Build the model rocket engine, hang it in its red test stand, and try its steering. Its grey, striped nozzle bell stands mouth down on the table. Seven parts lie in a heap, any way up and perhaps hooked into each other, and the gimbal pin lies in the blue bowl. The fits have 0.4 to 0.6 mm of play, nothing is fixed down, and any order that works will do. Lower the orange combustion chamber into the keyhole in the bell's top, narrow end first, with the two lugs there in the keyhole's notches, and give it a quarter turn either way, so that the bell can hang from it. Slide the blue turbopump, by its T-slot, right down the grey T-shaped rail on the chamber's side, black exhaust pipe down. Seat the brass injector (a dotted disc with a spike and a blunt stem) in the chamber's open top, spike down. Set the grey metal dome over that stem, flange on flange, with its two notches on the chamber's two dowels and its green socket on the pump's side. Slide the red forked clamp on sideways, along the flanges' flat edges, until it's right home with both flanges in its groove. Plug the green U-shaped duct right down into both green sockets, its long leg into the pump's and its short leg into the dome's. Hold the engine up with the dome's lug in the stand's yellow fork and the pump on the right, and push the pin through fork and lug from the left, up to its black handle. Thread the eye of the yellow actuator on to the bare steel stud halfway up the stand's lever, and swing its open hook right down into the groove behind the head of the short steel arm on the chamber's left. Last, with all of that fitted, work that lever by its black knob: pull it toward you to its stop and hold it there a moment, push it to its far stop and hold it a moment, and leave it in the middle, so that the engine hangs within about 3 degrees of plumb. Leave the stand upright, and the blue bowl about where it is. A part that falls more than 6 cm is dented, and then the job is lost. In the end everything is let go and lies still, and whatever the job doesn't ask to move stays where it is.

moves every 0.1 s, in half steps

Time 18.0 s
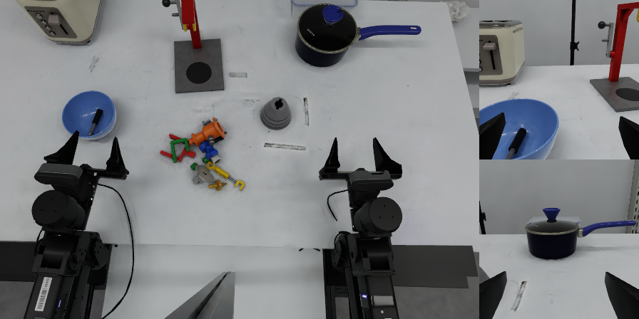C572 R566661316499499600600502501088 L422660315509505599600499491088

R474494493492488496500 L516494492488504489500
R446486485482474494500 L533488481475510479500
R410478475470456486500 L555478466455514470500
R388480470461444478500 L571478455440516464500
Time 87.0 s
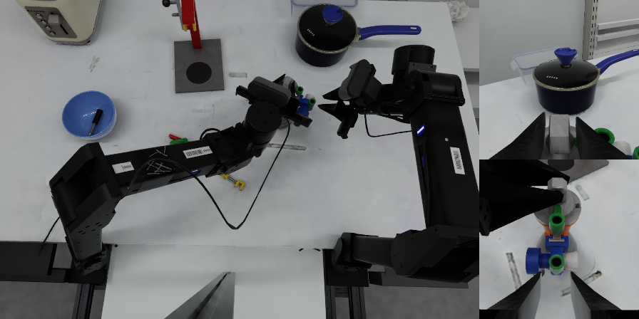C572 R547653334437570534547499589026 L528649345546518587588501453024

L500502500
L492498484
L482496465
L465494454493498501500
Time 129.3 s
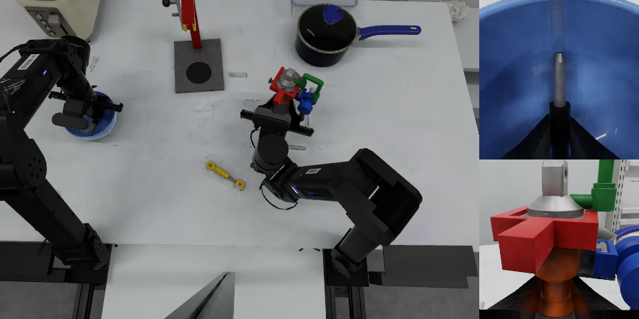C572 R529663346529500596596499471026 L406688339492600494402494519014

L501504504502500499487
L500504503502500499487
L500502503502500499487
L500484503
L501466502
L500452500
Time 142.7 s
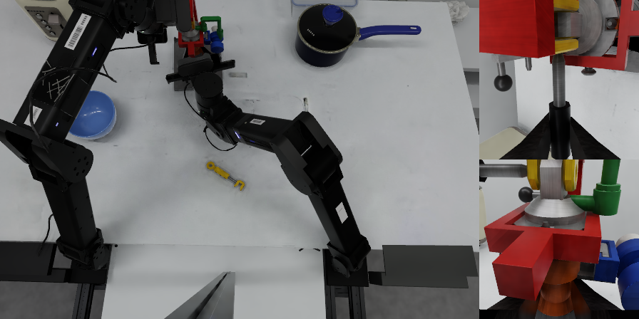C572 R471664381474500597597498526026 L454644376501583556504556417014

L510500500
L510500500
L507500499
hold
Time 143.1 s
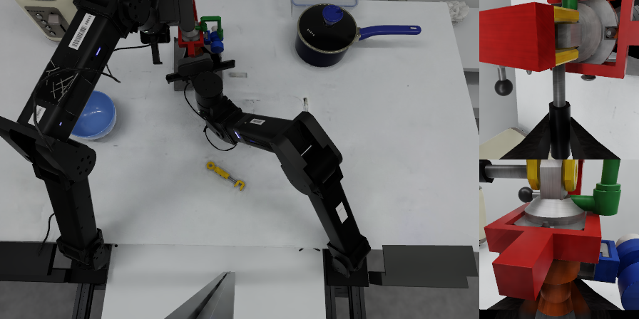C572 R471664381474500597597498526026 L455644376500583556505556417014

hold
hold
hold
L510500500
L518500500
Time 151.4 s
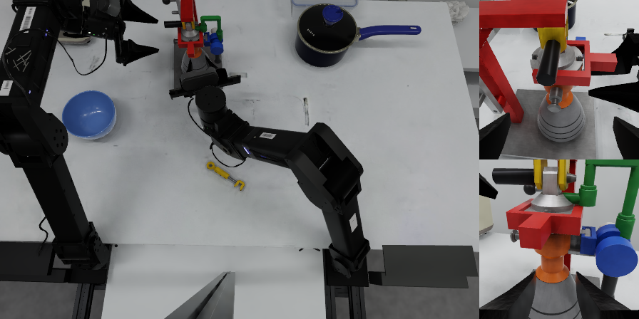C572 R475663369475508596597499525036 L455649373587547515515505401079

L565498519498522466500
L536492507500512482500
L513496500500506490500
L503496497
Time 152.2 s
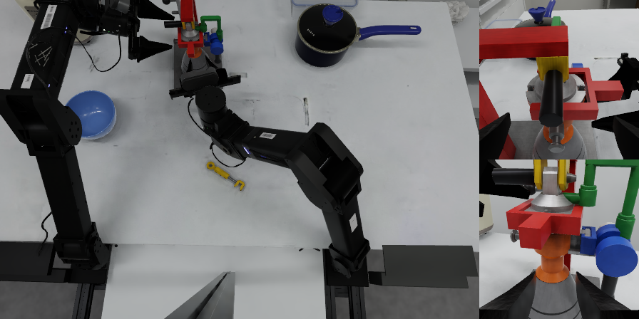C572 R475663369475508596597499525036 L461648374593536508508503400079

hold
hold
hold
hold
L511506501500500500495
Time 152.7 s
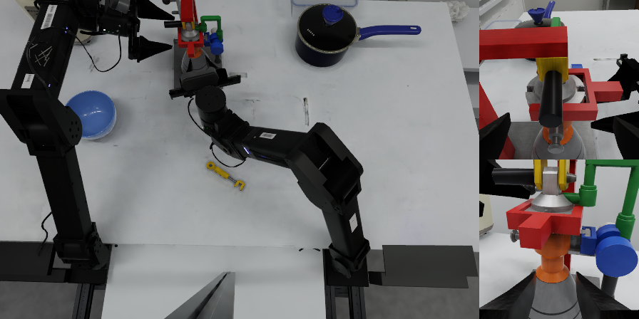C572 R475663369475508596597499525036 L461648374593536508508503400079

L520508502500500500495
L520506502
L518498500
L517498502
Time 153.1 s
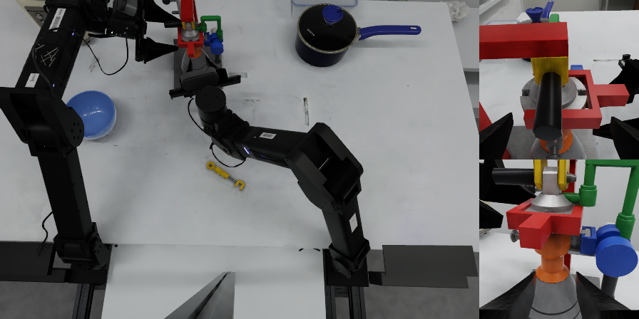C572 R475663369475508596597499525036 L465650374593535507507503400075

L515502503
L513502503
L513502503
L513502503
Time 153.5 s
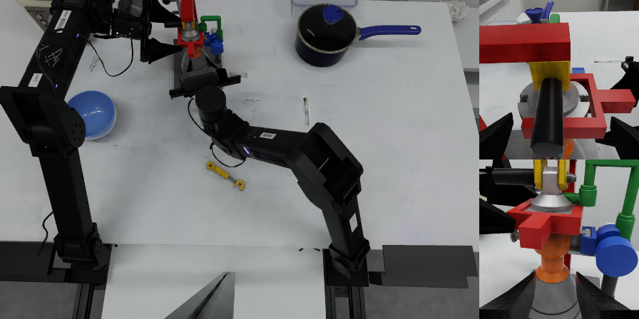C572 R475663369475508596597499525036 L467651375593535507507502400075

L508500501
L504498502
L501496502501498504481
L500496500501498504481
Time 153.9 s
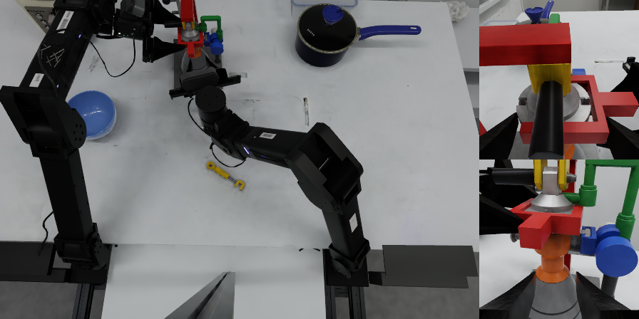C572 R475663369475508596597499525036 L468651375593535508507503400064

L500498500501498502489
hold
hold
hold
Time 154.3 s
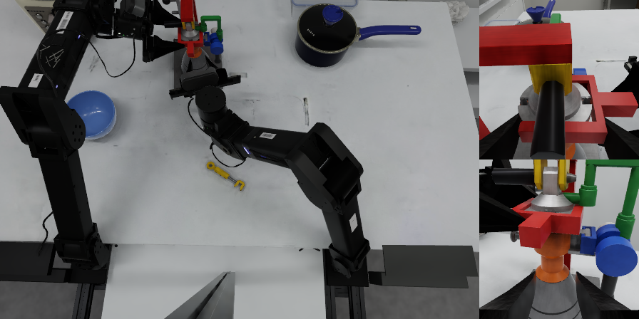C572 R475663369475508596597499525036 L468651375593536508508503400061

L502498499501500502506
hold
hold
hold
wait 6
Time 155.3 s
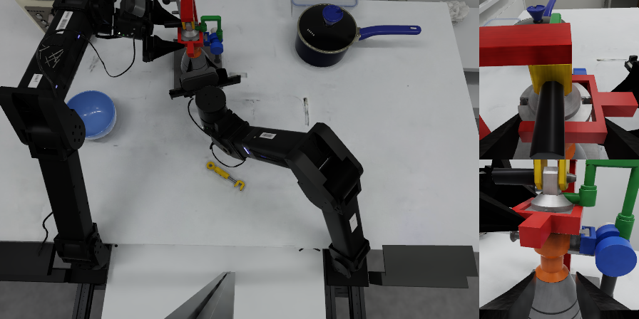C572 R475663369475508596597499525036 L468651375593537509508503400061

R499496498498492494500 L500500500497500500514
R497492497498484488500 L498500501497500500514
R499486496499478483500 L498500501499500498509
R502482496500478484500 L497506503
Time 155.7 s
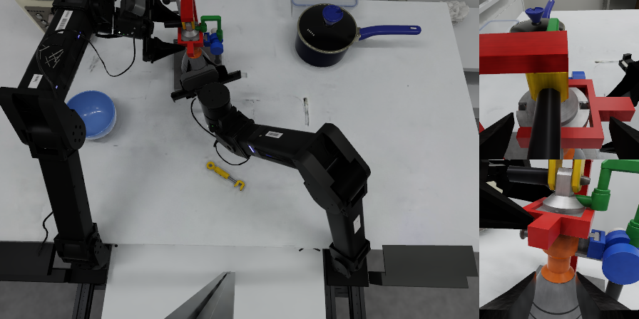C572 R474662368466511593593493535036 L468650375593536508508503400074

R501484494499478483500 L478500502
R501486492500476482500 L462488500
R502486490502476483500 L453484497
R504488489502476483500 L457488494
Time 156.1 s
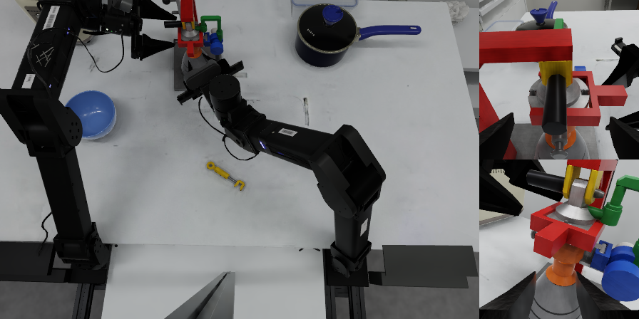C572 R474660367453516587586484549036 L462648375593536509509503400074

R503486487502476483500 L475500482488498504500
R504486486500476484500 L490508472479494506500
R506486485501476486500 L497514461470488511460
R509486485501476486500 L497512456465484513460
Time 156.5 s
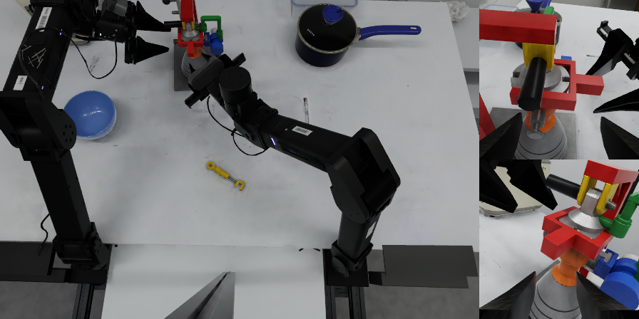C572 R475658365442521579575476562036 L459649369591541508513490401051

R511484486503476485500 L497516443451476519466
R513482487503476485500 L497524427436470523485
R515480490503474485500 L500526420430464528495
R519476492503472485500 L498528419429460530500
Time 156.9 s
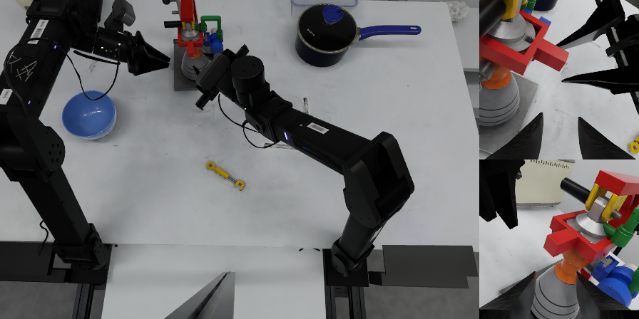C572 R477656363433527569562469572036 L460653355583556504534457416027

R538456492508462481540 L501530419428458532500
R555440491512452477540 L502530421431456536500
R570426487515448480538 L505530421433454539500
R570426479513450484519 L505530421436454542500
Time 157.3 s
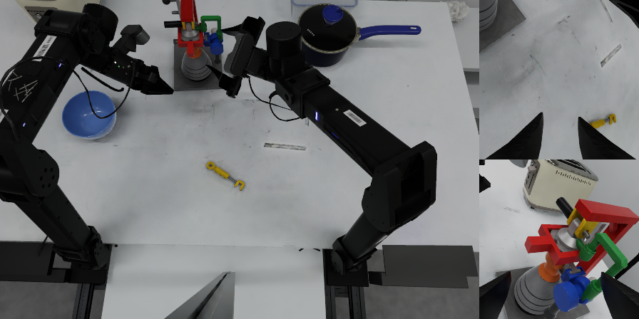C572 R488644363419531550536458583084 L461658339568573496563439453027

R555442473510460490508 L506532422441452545500
R541456474508472494500 L508532424444450551500
R520478481503484497500 L512532426450448556500
R510490490502492499500 L515534426456446559500
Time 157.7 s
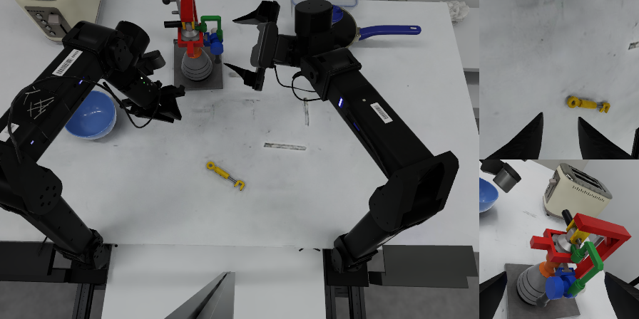C572 R495638360414533538521454586088 L465664324545588484589454494027

R502494493 L519534428468446565500
R502492496 L520532432476446569500
R502492496 L525534439491444572500
R502492496 L530536445501442574500
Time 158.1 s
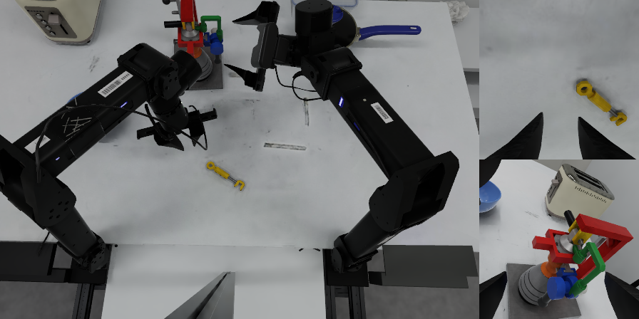C572 R495638360413533538520453586088 L473670310512597480596494526027

R502494499 L536536455520442572500
R502496499 L538534461534442567500
L543530473548442556500
L548530479558442549500
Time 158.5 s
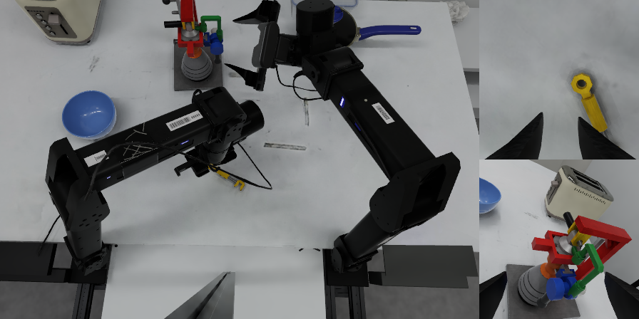C572 R495637360413532538520453586088 L484678301478598497580519557027

L545526492563446536500
L543522496566452527500
L532512505555464517500
L520506509546472512500
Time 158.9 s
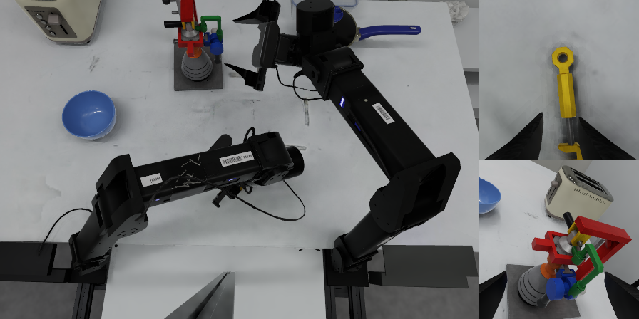C572 R495637360413532538520453586088 L494683299464591521560505580027

L502498512528484509500
L493494511515494506500
L489492509508498506500
L489494509507500505500
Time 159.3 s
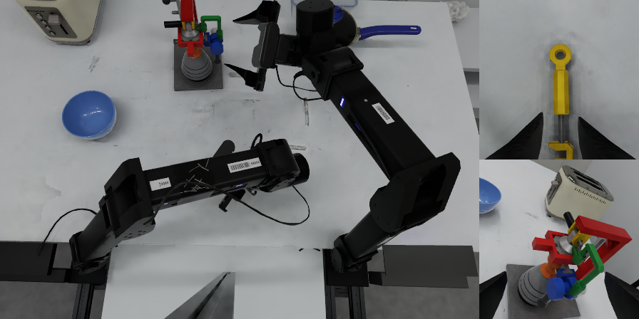C572 R495637360413532538520453586088 L495683299462589525555500583027

L489494509505502506500
L490494510505502506500
L492494506504500505500
L495496504
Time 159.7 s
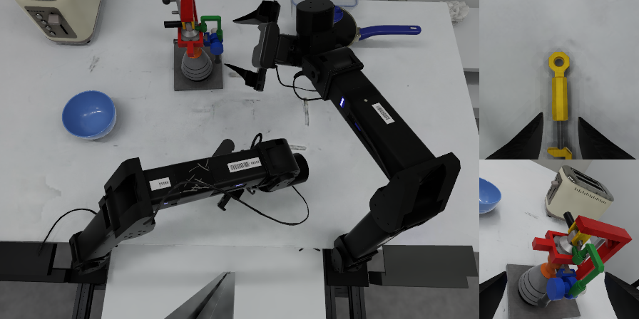C572 R495637360413532538520453586088 L494682300460588527556499583027

hold
hold
hold
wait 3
L491514505
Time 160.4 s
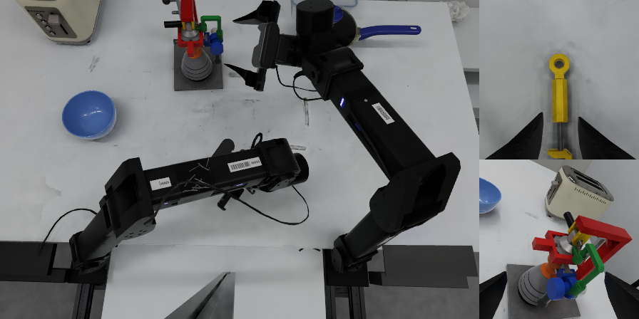C572 R495637360413532538520453586088 L493683300459587527556500583027

L485528510
L486532511
L490526513
L495520509
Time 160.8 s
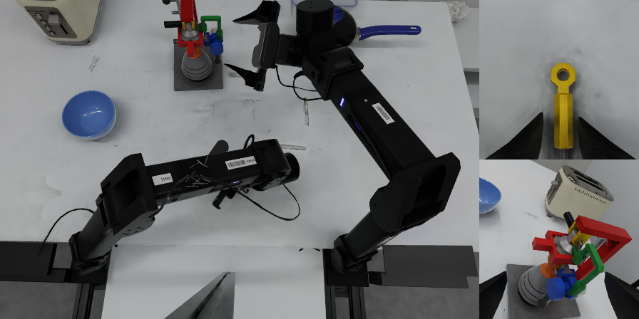C572 R495637360413532538520453586088 L490689302458587527555501584027

L498514507
L501506504
hold
L503498500500500497473
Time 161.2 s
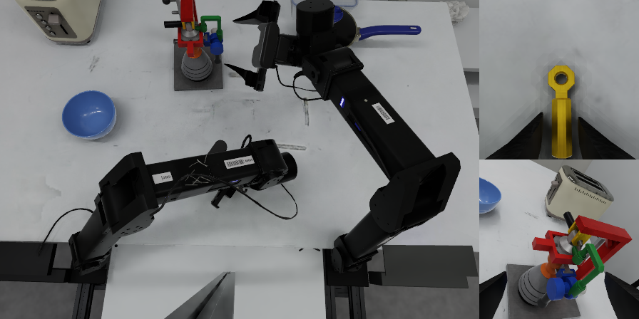C572 R495637360413532538520453586088 L489690302459587528555500583021

L503500500500500497473
L502500499499500498486
L502500499499500498487
L502500499499500498487
L502480499
L502460499
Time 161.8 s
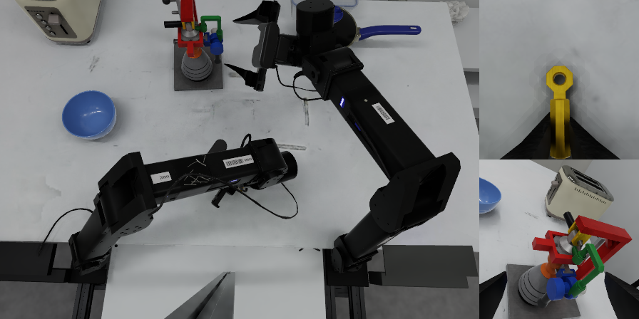C572 R495637360413532538520453586088 L490688303460587527555499584014

L499446498
L495448497
L495468497
L495488497
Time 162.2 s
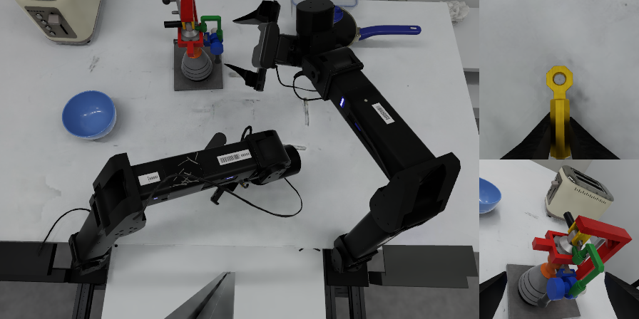C572 R495637360413532538520453586088 L490681303460587527555499584014

L496498498
hold
hold
hold
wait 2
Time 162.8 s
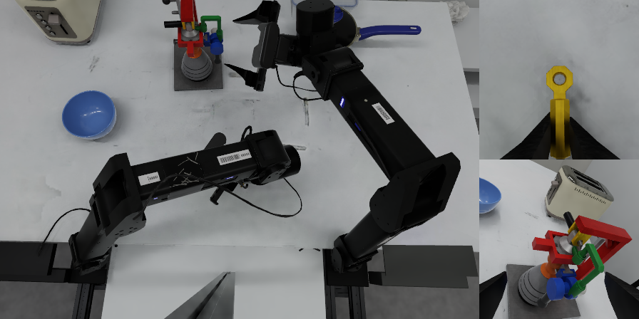C572 R495637360413532538520453586088 L490681303459587527555499584014

hold
hold
L483494504494494487490
L464488509489486473490
R484508500499510498500 L445480527485474450490
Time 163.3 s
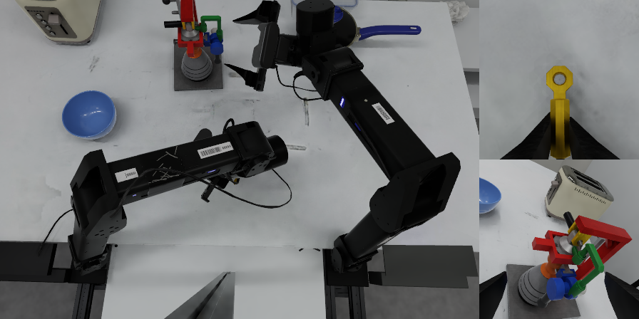C572 R495637360414533538520453586088 L484679303467592520549498587014

R470516501499520498500 L438480535485468437490
R454524504499530498500 L446478544493470434490
R449526508498538501500 L458480547499474436490
R459522510501536504500 L461476560508476431490
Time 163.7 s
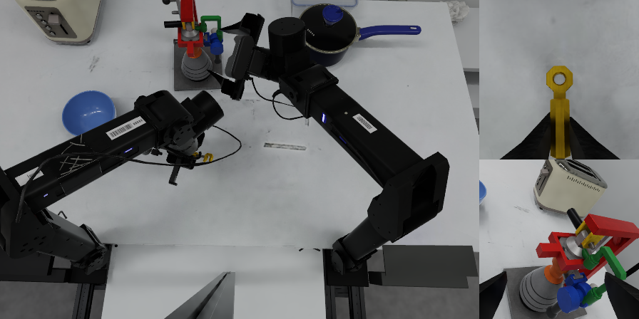C572 R486642359421534551533453582088 L470675311503599512526488596014

R470514511502530506500 L460472574516476428490
R489504512501518504500 L460464597532482428490
R496502508500510503500 L464460612543486429490
R501506507 L468454629555496435490
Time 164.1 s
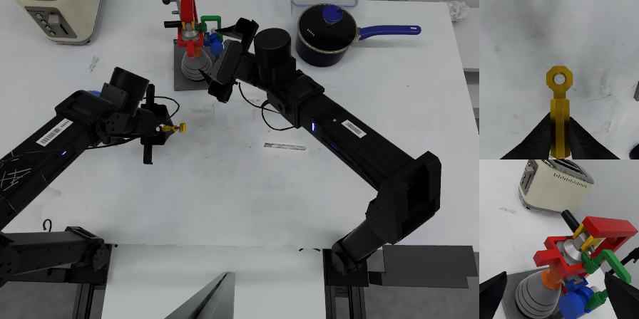C572 R483643359425531559542453578088 L459671327541586531501466594014

R499506506 L473448635564504443490
R501506504 L478446641571512455490
R500506503 L484444642573518463490
R500504503 L488444641574524473490
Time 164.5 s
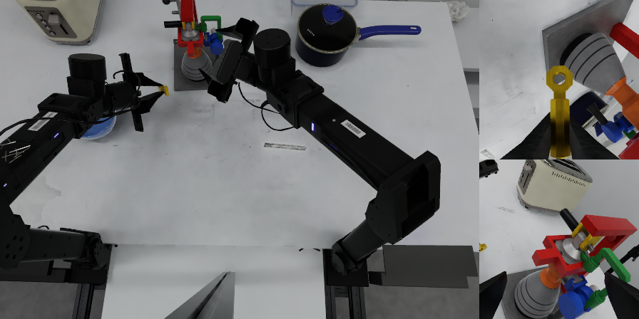C572 R483643360426531560543453578088 L454665352562556555491436576014

R500504503 L490444640575528478490
L494442639575532485490
L496444635575534491490
L504448618566532495490
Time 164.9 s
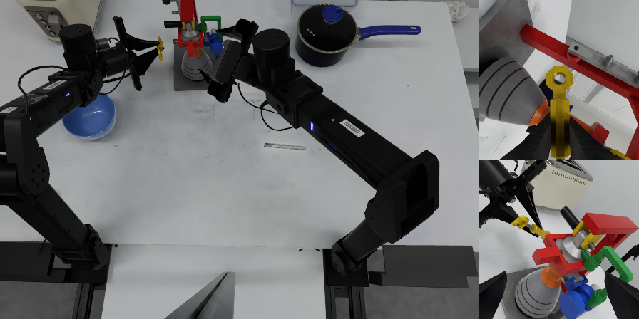C572 R483644360426532560543454578088 L452659379576526559494412547014

L507456603560530498490
L525468562541520500490
L540480527524512501490
L532482508516506500490
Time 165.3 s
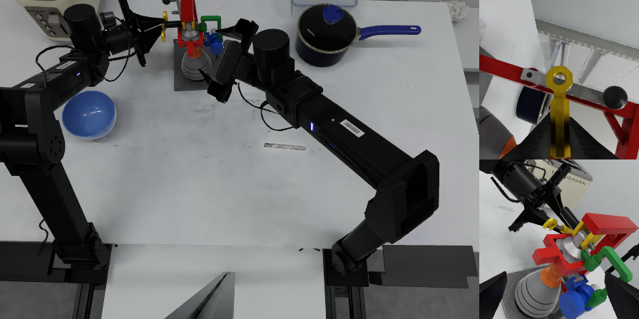C572 R483644360426532560543454578088 L456656390582515555497405531014

L515486503513504500490
L498490504510502500490
L497494505507500499490
L498492504507500499490
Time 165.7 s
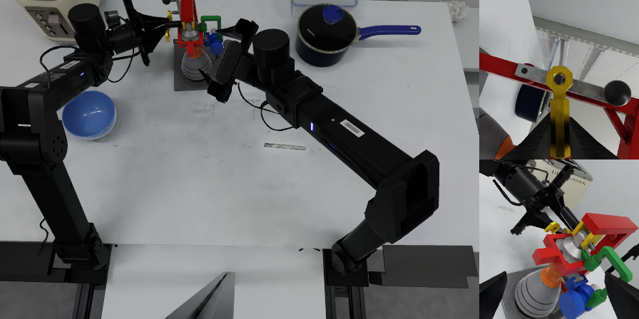C572 R483644360426532560543454578088 L457655390583514554497404529014

L500490503507502499490
L500494503
hold
hold
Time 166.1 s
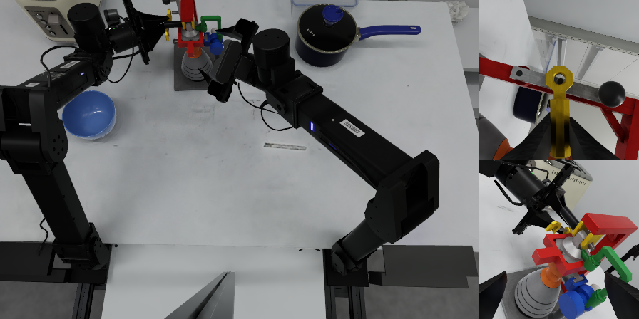C572 R483643360426532560543454578088 L457655390583513554497404527014

hold
hold
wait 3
L502500499
L503500500501502502490
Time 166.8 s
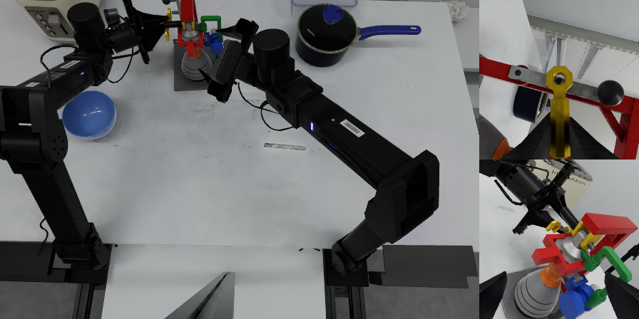C572 R483643360426532560543454578088 L457654390583512554497404526014

hold
L504502499
L507502499
L510502500
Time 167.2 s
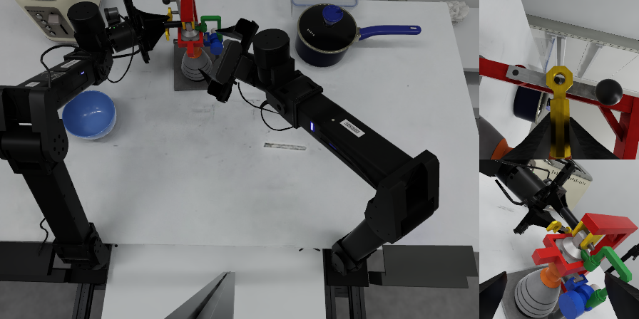C572 R483643360426532560543454578088 L458654390584512553498403526014

L513502500
L514502501
L517502502
L518500503
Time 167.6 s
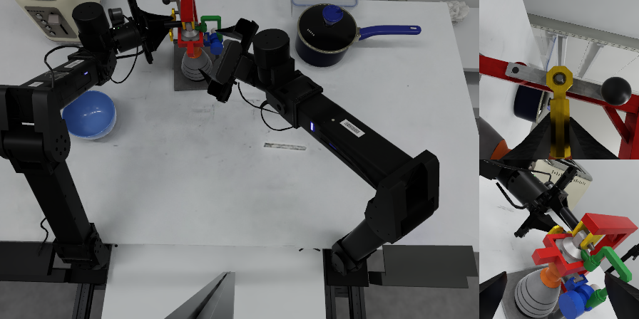C572 R483643360426532560543454578088 L460655390584513553498403526014

L517498502
L510498502
L504498502
hold
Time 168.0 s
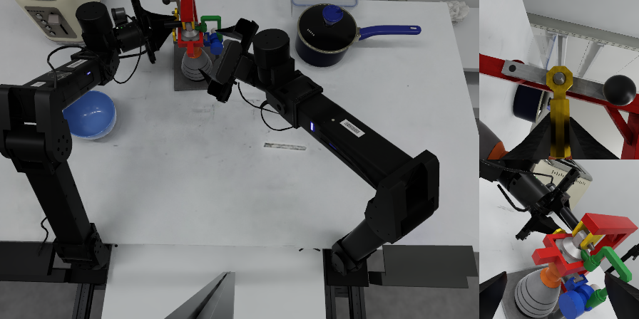C572 R483643360426532560543454578088 L462655391584513553498403526014

hold
hold
L503500500504500499490
L503502500510502500490
L502502499513502500490
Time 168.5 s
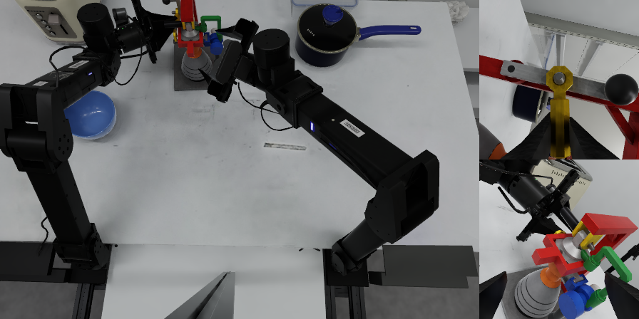C572 R483643360426532560543454578088 L462655391584511553498403523014

L500502500514500501490
L500502500514500501490
L500502500515500503490
L500502497517500502490
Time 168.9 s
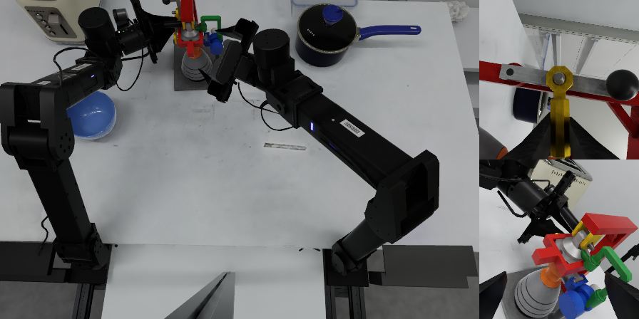C572 R483643360426532560543454578088 L462655390584507553498401516014

L500504497517500502490
L500504500517500502490
L500502500515500503490
L502502499515500503490
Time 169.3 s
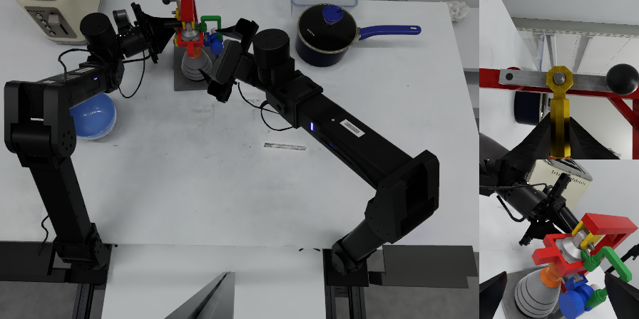C572 R483643360426532560543454578088 L462656390584503554499400507014

L502504499516500500490
L500504500517500502490
L500502500517500502490
L502502499510500502490
